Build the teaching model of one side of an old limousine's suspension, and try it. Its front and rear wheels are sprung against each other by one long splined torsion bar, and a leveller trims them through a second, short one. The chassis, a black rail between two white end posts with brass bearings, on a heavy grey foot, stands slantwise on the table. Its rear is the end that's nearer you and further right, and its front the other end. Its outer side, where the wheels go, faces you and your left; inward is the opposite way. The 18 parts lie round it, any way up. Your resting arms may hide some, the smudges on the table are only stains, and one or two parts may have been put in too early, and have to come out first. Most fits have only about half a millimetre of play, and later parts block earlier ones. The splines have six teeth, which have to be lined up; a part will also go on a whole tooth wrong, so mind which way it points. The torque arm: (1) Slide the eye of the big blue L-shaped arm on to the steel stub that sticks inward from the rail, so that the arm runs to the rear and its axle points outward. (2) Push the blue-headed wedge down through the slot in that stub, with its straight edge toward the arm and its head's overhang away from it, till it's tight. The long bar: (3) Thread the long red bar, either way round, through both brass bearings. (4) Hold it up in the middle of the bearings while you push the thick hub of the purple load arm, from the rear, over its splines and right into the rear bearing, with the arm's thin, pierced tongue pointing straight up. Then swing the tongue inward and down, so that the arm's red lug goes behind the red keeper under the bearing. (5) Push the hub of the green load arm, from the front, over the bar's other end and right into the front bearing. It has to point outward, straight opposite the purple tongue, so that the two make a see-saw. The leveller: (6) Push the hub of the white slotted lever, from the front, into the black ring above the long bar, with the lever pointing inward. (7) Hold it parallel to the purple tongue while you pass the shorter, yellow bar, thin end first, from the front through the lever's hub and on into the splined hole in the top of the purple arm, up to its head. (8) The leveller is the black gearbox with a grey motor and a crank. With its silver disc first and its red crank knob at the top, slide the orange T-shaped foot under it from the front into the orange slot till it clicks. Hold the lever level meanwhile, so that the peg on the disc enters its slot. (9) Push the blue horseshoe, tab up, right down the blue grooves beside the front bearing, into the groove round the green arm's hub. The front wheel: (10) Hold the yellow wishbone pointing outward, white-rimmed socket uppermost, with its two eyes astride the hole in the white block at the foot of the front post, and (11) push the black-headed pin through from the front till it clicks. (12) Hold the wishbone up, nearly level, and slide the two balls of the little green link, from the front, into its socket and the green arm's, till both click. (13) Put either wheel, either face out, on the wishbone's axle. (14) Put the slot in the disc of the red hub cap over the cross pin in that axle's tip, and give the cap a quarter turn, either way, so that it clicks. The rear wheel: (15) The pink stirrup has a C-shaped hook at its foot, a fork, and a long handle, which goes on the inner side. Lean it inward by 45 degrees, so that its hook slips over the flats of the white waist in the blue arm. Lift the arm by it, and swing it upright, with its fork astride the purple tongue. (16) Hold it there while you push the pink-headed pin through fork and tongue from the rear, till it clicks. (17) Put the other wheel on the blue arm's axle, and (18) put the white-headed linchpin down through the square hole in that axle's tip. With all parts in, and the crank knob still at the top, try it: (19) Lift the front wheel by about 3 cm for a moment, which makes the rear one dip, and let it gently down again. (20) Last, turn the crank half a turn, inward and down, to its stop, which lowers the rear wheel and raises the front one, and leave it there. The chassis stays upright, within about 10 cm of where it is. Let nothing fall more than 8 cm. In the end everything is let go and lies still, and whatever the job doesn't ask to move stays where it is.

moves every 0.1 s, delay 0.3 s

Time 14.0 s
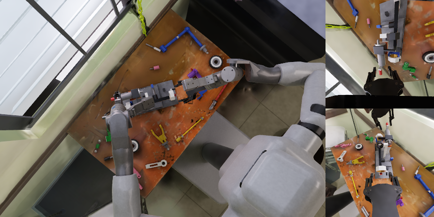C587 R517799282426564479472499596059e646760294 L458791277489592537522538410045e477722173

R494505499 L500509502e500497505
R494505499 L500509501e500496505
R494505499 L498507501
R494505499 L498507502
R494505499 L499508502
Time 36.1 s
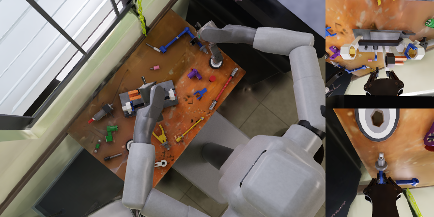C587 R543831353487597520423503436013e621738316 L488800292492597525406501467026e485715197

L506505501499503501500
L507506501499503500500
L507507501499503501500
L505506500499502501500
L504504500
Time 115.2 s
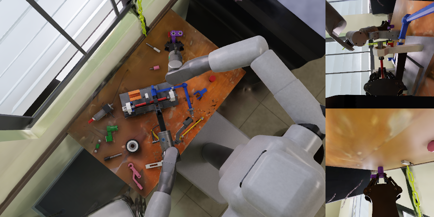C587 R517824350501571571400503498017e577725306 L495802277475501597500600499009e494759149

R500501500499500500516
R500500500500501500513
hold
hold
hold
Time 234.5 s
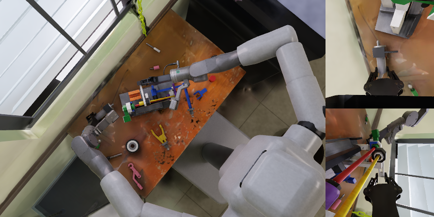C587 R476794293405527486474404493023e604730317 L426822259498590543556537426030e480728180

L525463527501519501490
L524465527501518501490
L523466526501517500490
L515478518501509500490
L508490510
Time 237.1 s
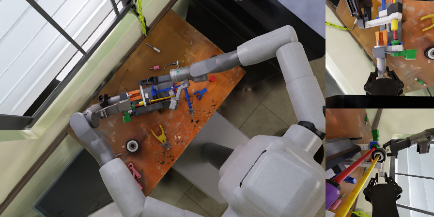C587 R476794293405527486474404493023e604730317 L446799275517592535523530408030e481717189

hold
L502500501
L504500501
L504499501
L501498500
L500499500
L499499501
L501499501
L502499501
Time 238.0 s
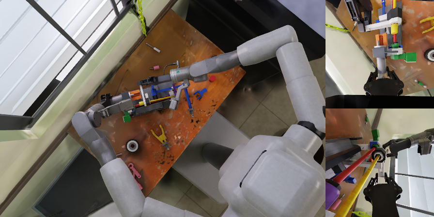C587 R476794293405527486474404493023e604730317 L448799276517592535523530408030e481717188

L505499501
L505499501
L502499500e500495502
Le501495503
L497499499
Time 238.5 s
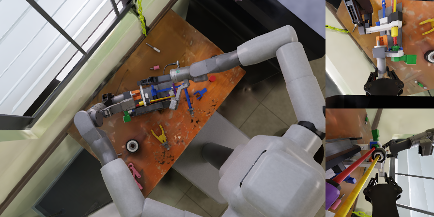C587 R476794293405527486474404493023e604730317 L450799277517592535523530408030e481716188

hold
hold
hold
hold
hold
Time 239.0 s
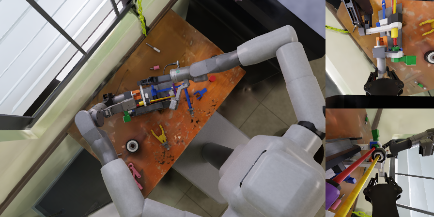C587 R476794293405527486474404493023e604730317 L450799276517592535523530408030e481715188

L503499501
L506499502
L508500503
L508500502
L509500503
L509500503
L505500502
L503500501
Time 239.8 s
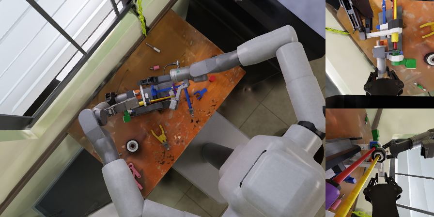C587 R476794293405527486474404493023e604730317 L454799278517592534523530408030e481714187

L503500501
L505500501
L506500501
L506500501
L506501502
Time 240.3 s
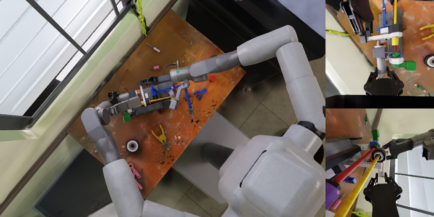C587 R476794293405527486474404493023e604730317 L456799278517592534523530408030e480713186

L506501502
L506501503
L507501504
L507501503499501499490
L508500503
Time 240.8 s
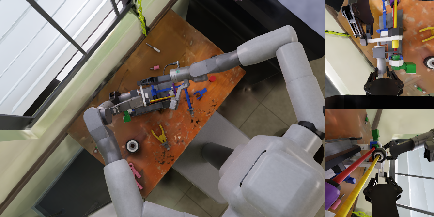C587 R476794293405527486474404493023e604730317 L457799278516592535524530408030e480713186

L508501503
L508501503
L508501503
L508501503
L508501503
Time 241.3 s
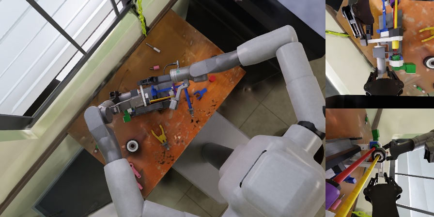C587 R476794293405527486474404493023e604730317 L457799278516593533523529407030e481713187

L507501503
L507501503
L508501503
L508501503
L507501503
L507501503
L508501503
L508501503
L507502504
L507502504
L508502504
L508502503
L508502503
L509501503
L508501503
L508501504
L507501504
L507501504
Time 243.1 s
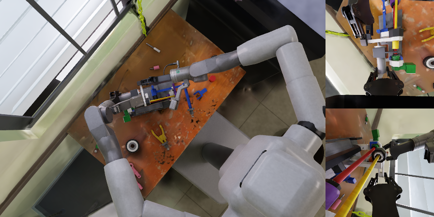C587 R476794293405527486474404493023e604730317 L457799278516593533524529407030e481712187

L507501503
L507501503
L507501503
L507501503
L507501503
L507501503
L507501503
L507501503
L507501503
L507501503
L507501503
L508501503
L508500503
L508500502
L509500501
L507500501
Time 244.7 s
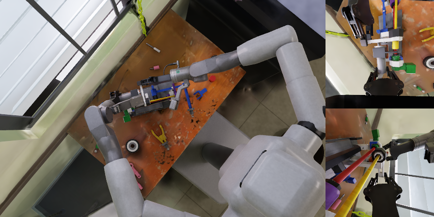C587 R476794293405527486474404493023e604730317 L457799279516593533523529407030e481712187

L506499502
L506500502
L506500503
L506500503
L505501502
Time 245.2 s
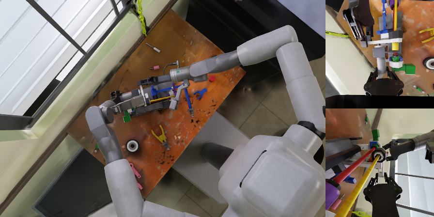C587 R476794293405527486474404493023e604730317 L458799279516593533524529407030e480712186

L505501502
L505501502
L505501502
L505501502
L505501502
L505501502
L505501502
L505501502
L505501502
L505501502
L505501502
L505501502
L505501502
R514496502500501500509 L502500501
R527492504500501500509 L500500501
R531489508498505494507 L500500501500500500514
R528486508495509489500 L500500500500499500511
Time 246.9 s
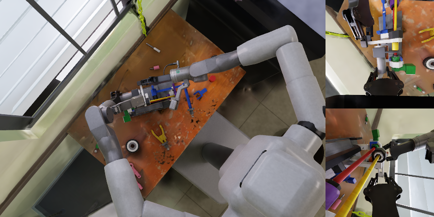C587 R478794293405527486474404494025e607729318 L458799279517593534523529407030e481712187

R523481505494510489509 L500500500500500500508
R520481506494511488508 L496500498
R519481505494511487513 L496500498
R519480505494511488509 L496501498
R519480505494511488506 L495493494
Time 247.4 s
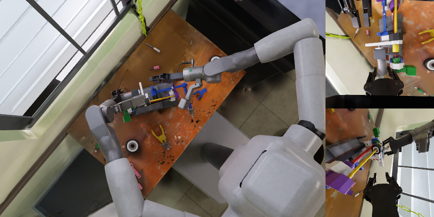C587 R493789297410544498455411507038e619721320 L459799280518592534523530407040e481712187

R519481506494511488500 L493484491
R518483505495511488500 L490476489
R519487504495511488500 L489475488
R520493501494510488500 L491484492
R521499501494510487500 L493494496
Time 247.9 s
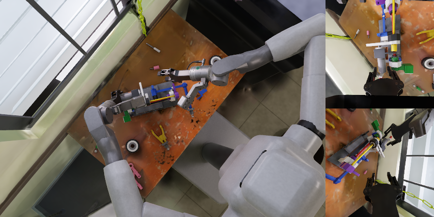C587 R504783300426566509438427529047e625714321 L459794277518592533522529407040e480710185

R523506499494511487500 L496499497
R523510495494511487500e494503500 L495499497
R524517493494509487500 L496499498
R524522491493509487500 L496499498
R516516494496506491500 L496499498
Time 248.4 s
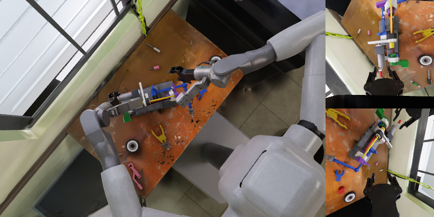C587 R517785300448584514431448550047e623711321 L458790276518592534523529407040e479708182

R513517494497505493500 L496499498
R519524492495507491500 L497500498
R520526492495507490500 L498500499
R519526492496506491500
R520527491496506491500 Le501494501
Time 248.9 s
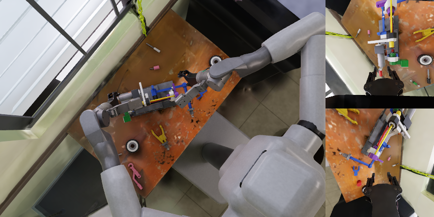C587 R527795295466593511430467563047e620715321 L457790276517593534523529407040e479707182

R521529490495507490500e491507499 Le501494502
R520529491495507490500e490506499
R519527494497506490500
R518524494497505492500
R514518495497504494500
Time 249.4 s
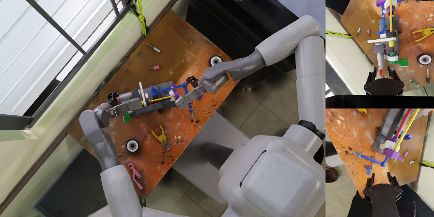C587 R538809291483598506434484574047e616719321 L457790275517593533523529407040e480706183

R512515496497504494500
R509512497499503495500
R507510498499502497500
R505507500499501498500
R505507499499502497500
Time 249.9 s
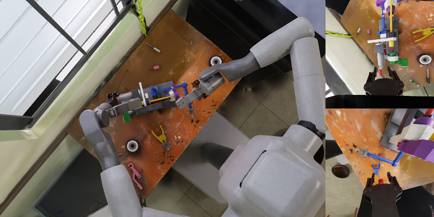C587 R545818287495600501439496579047e612721320 L457790275517593533523529407040e480706183

R505507498499502497500e492493500
R504506498e491490500
R503504502501501499500
R503504500500501498500
R502502500
